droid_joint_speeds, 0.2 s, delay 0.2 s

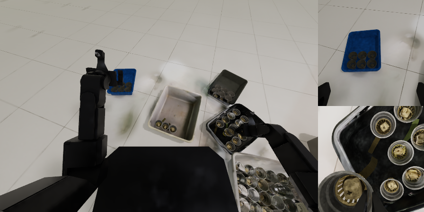R joints 10 38 -6 -73 -46 17 58, 400 -460 214, 26 16 -95, -2 -98 -17, 5. L joints 12 -10 1 107 2 0 -62, 609 270 475, 84 10 -53, 3 -99 -14, 99. Torso joints 295. Base. Camera 219 26 833, 50 0 -87, 0 -100 0

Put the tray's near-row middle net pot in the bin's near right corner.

[0.00, 0.01, 0.25, -0.34, 0.02, 0.16, 0.18, 1.00, 0.00, 0.00, 0.00, 0.00, 0.00, 0.00, 0.00, 0.00, 0.000, 0.000, 0.000, 0.00]
